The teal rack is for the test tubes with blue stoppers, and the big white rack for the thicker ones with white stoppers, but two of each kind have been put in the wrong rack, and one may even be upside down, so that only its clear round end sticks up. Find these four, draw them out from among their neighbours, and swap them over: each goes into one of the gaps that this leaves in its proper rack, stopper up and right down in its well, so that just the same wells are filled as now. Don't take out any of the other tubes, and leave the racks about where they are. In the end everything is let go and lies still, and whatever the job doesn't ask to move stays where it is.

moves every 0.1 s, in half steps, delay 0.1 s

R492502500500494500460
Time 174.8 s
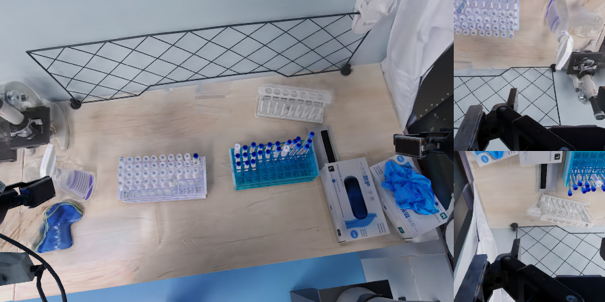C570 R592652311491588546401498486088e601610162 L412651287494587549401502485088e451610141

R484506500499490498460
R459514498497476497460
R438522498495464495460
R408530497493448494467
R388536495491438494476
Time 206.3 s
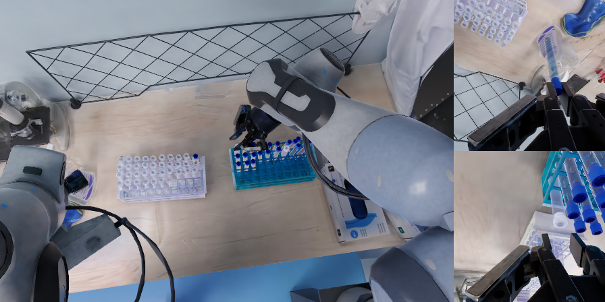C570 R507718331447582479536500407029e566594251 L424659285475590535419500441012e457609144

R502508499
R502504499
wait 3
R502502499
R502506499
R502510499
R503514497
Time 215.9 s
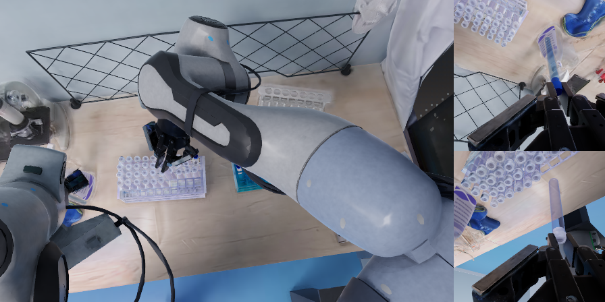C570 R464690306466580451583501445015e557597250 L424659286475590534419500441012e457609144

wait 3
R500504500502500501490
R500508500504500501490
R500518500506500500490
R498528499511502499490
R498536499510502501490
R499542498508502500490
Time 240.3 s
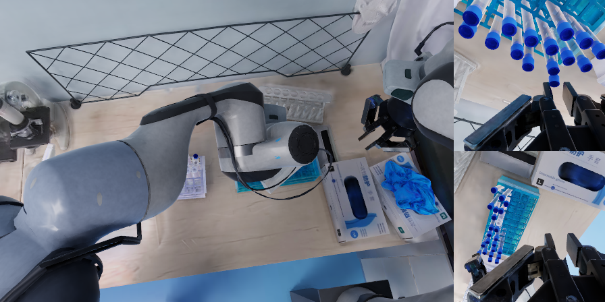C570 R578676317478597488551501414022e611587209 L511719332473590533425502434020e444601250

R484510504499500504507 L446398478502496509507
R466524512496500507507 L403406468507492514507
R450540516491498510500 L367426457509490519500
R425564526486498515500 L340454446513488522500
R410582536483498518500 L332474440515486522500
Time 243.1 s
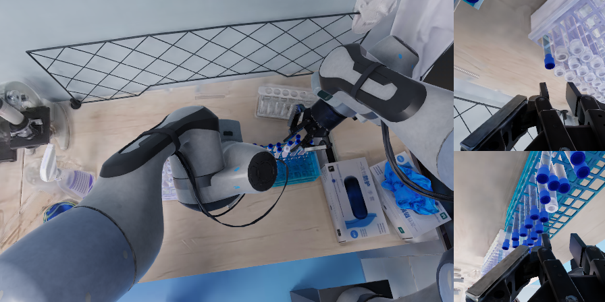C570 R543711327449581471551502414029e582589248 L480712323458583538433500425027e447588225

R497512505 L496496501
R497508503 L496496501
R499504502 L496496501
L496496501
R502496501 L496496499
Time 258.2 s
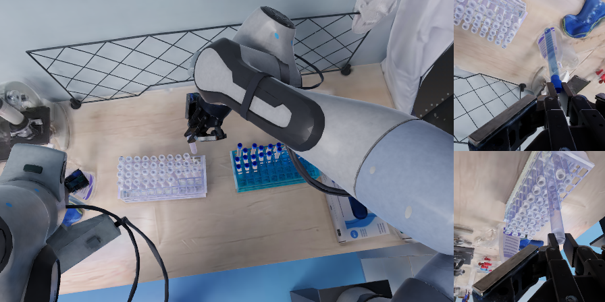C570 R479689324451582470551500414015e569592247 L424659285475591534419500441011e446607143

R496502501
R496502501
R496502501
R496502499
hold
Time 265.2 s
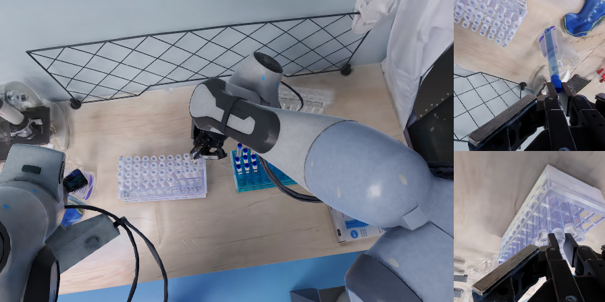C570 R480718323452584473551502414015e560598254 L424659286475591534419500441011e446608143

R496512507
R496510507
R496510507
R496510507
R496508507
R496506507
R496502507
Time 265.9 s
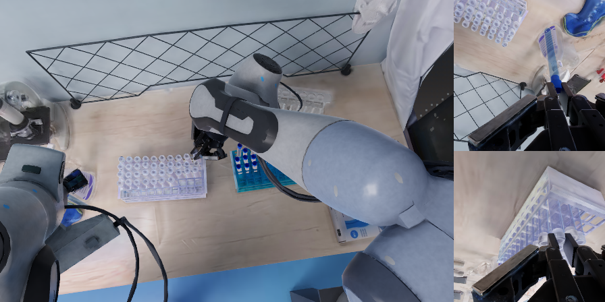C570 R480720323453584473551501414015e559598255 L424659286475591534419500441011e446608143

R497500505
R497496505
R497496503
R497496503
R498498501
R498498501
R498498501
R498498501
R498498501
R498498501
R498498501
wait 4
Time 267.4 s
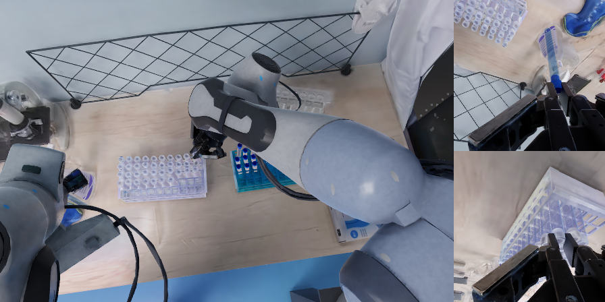C570 R479720324453584473551502414015e559599255 L424659286475591534419500441011e446608143

hold
hold
R501500498498500499514
R501500498498500499507
R501498498498500499507
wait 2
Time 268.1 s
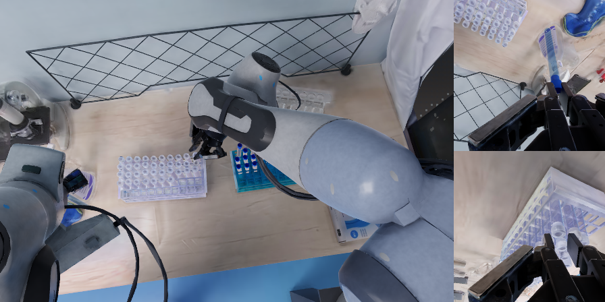C570 R479720325453584473551502414022e559599255 L424659286475591534419500441011e446608143

R503500497
R503500497
R503500497
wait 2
R501500496
R501500496
R501494496
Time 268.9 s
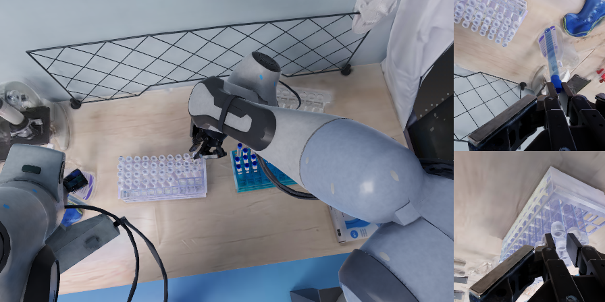C570 R479720324453584473552502414021e559599256 L424659286475591534419500441011e446608143

R501488498
R502480499
R502470499
R509448498
R513428497
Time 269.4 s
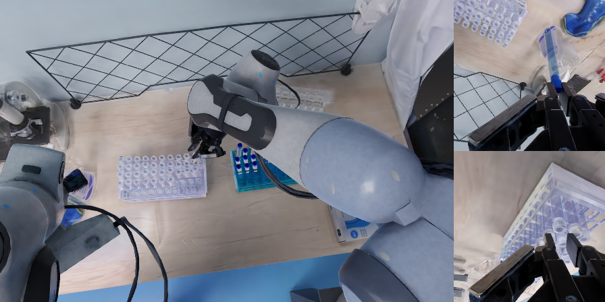C570 R478718325452583472552502415021e559598255 L424659286475591534419500441011e446608143

R543406495502502494500
R570392492504502493500
R611402488504502491500
R644420480505502489500
R667440471505502489500 L510500503
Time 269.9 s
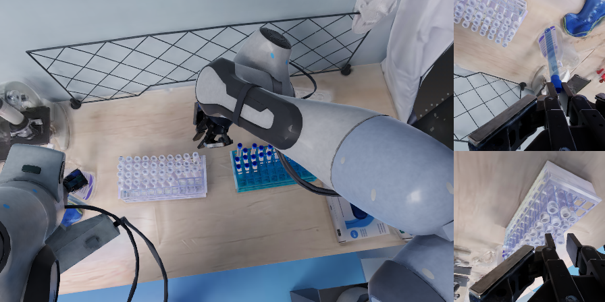C570 R486704327455585474552502415021e567594251 L424659286475591534419500441011e447607143

R672452466505504489500 L519502507
R671458464505502489500 L543506516
R665458462505502489500 L566510524501500502490
R663458462505500489500 L598514538
R660458463507500489500 L622516548505502503490
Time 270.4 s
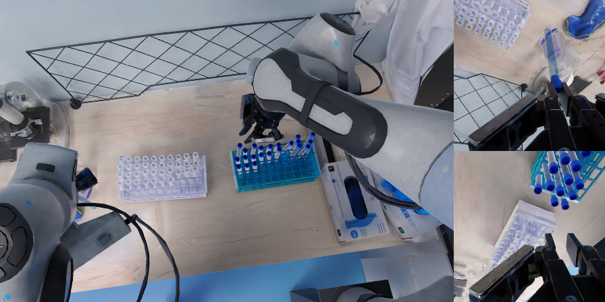C570 R516696327461589477552500414021e582587241 L429660287474590534420499440011e447606145

R658458465506500491500 L638518557506504502490
R656458464508500492500 L645518561506504502490
R654458466508500492500 L649518564
R654460466508498492500 L649518564504502501490
R651460467508498492500 L650518566
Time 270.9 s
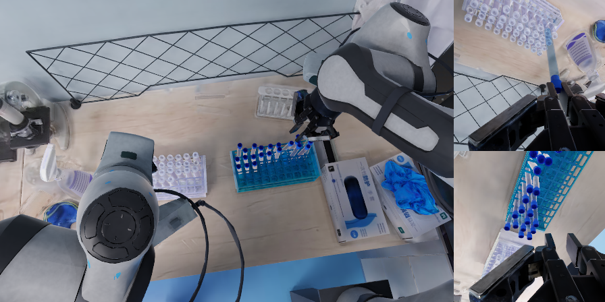C570 R546688326468593480550499414021e595585230 L453664295471588537420499441011e450600153

R649462469508498492500 L650520566504502501490
R648464471508498492500 L648520568
R646464472508496492500 L641518570504500501490
R641466473508496492500 L638516571
R637466474508496492500 L636514573505502503490
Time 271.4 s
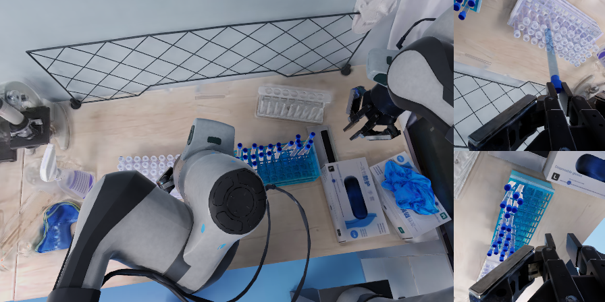C570 R575681324474595484550498413021e603585220 L481670304470587539419499441011e456592169

R617468479508496494500 L637514575507502504490
R602470483508496494500 L637514575507502504490
R572476486505496495500 L639514576505502503490
R551482488505494495500 L640514574503500503490
R527490491503494497500 L629514567501500502490
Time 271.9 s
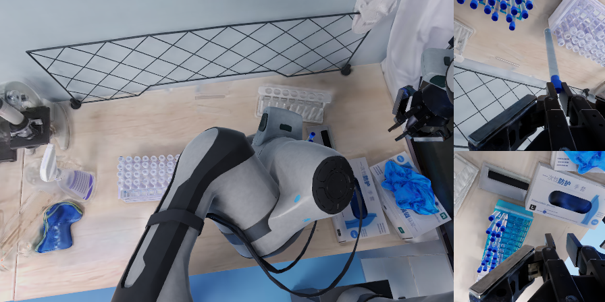C570 R597676322478597487549499413021e606586214 L507674314467584543419499441011e461588192

R513494491502494499500 L605506558
R504496491 L614510561496500491490
R503496490 L622520565496502491490e467570737
R504496493 L639536563495502495490
R504496493 L632556549496502499490
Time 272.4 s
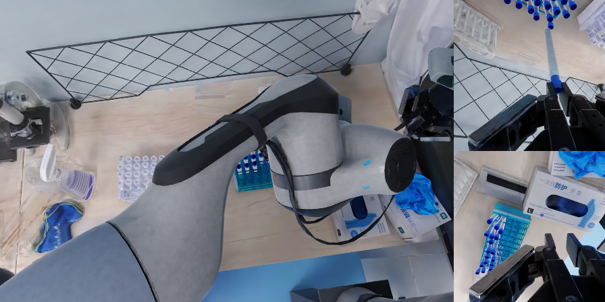C570 R599676322478597487549499413021e606586213 L527674323466582546420500441011e452590228

R504496493 L616558541
R504496493 L579556531
R504496493 L549548527
R502496492 L525534523505502503490
R498496493 L512520518507502504490e521512506
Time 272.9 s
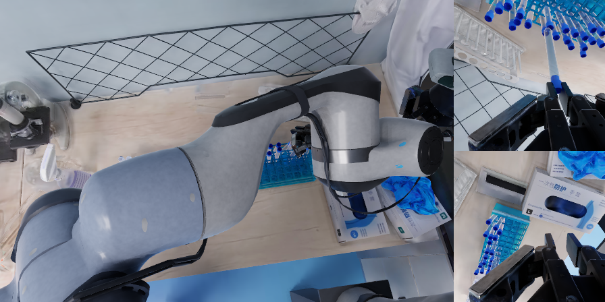C570 R599676322479597487550499414021e606586213 L543688328466584542420498440011e460604250

R495496495 L509504513507504504490e516504496
R495498495 L512494511510504503490
R495500497 L516486508508506502490
R493502496 L514484510508506500490
R493502496 L514484510508506500490
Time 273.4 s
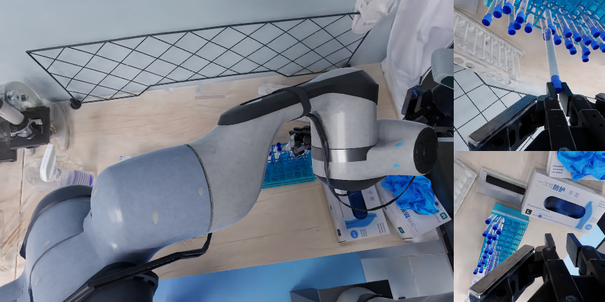C570 R600675321479597487551500414021e607586213 L543691329465584542420497439011e461606251

R493502496 L512486509508506502490
R493502496 L512486509508506502490
R493502496 L512486509508506502490
R495502497 L512486509508506502490
R497502497 L510486509508506502490
R497502495 L510488509508504502490
R499502496 L505490505506504502490
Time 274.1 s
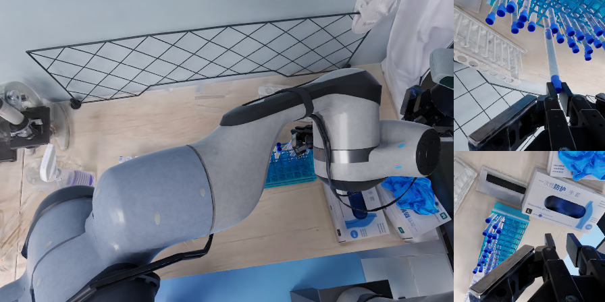C570 R599675321479597487552500414021e607586213 L544690329465583543420498440011e462606251

R497502495 L502492507
R497504495 L500492506
R497504495 L500492506
R499504496 L501492504
R499504496 L501492504
R499504496 L499494504
R497504497 L499494504
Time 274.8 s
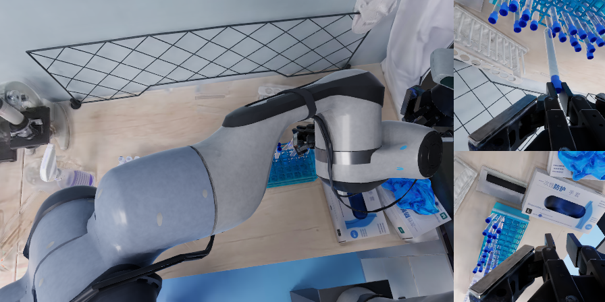C570 R599675321479597487552500414021e607586212 L545690330465583545419498441011e462606251

R497504497 L499494502
R497504497 L499494502
R499502498 L499494502
L499494502
L499494502
L498494501
L498496499
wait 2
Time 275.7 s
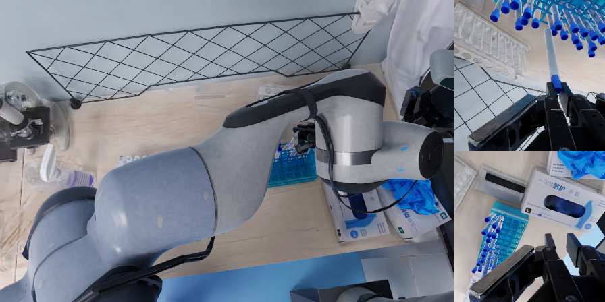C570 R599675321479597487552500414021e608586212 L545689330466582546419499441011e462606251

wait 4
L496506499
L496512499498500499490
L496524499
L496534499497500497490
L497542497
L499546496
L499548496
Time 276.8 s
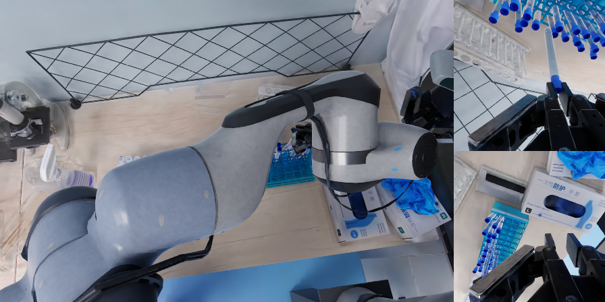C570 R599675321479597487551500414021e608586212 L544692331466582546419499442011e462606251

L501550496
L503554497
L505554495
L507544496
L507540496
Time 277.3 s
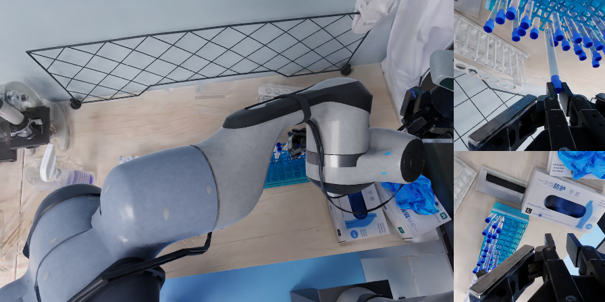C570 R599675321479597487551500414021e608586212 L543698331466582546419498442011e462607252

L507536496
L507530496
L507532496
L507532496
L507530496
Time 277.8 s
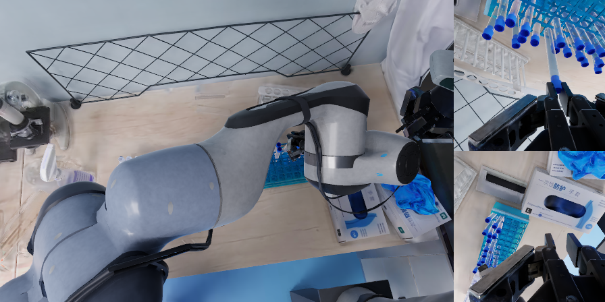C570 R599675321479597487551500414021e608586212 L543702331466582545419498442011e463608254

L505530495
L505532495
L505528495
L505524495
L507520496
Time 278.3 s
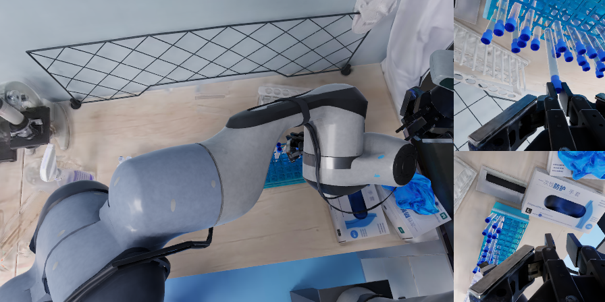C570 R599675321479597487551500414021e608586212 L543704331466582545419498442011e463609254

L507518496
L507516496
L505512495
L505510497
L505508497
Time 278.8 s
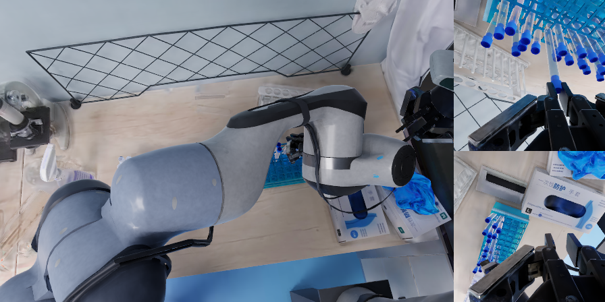C570 R599675321479597487551500414021e608586212 L544705330466583545419499442011e463610255

L505508497
L505506497
L505506497
L505506497
L505506497
L504506499
L502504499
hold
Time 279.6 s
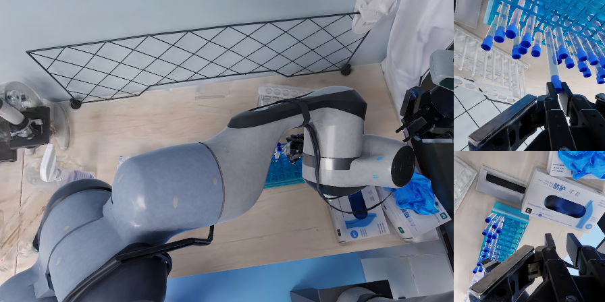C570 R599675321479597487551500414021e608586212 L544706330466583545419499441011e463610255

hold
hold
hold
hold
hold
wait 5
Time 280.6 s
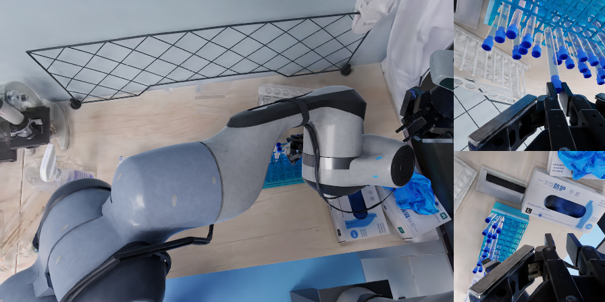C570 R599675321479597487551500414021e608586212 L544706330467583545419499441011e463610256

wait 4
L499500502
L499504504
L499506504
L499510504
L499514504
L499516504
L499518504
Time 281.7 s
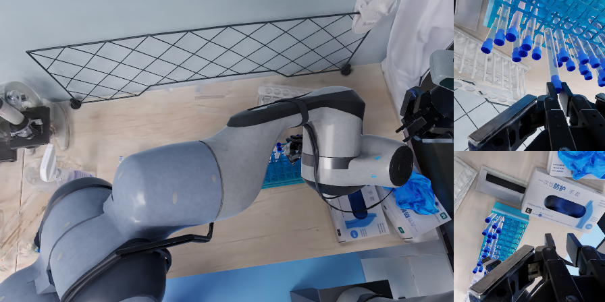C570 R599675321479597487551500414021e608586212 L544708330467583544419499441011e463611256

L499520504
L499522504
L499526504
L501528502
L501530502
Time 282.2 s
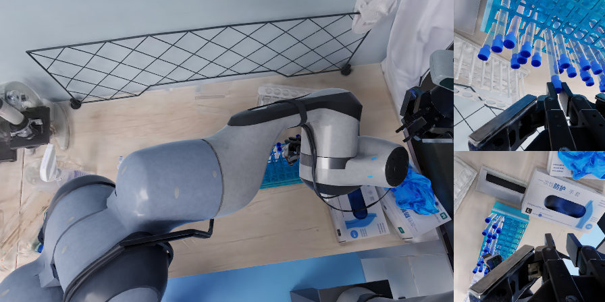C570 R599675321479597487551500414021e608586212 L544711331466583544419498441011e463613258

L502530501
L502530501
L502522499
L502520499
L502518499
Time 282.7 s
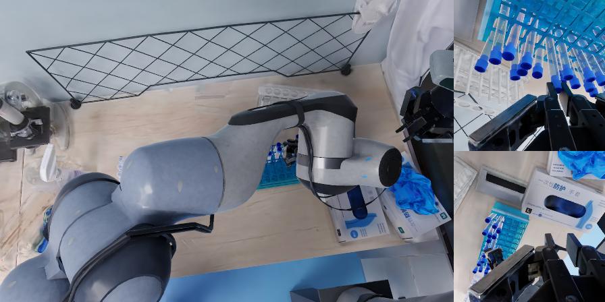C570 R599675321479597487551500414021e608586212 L543716331467584543419498441011e463615260

L502516499
L502516499
L502518499
L500516500
L500516500
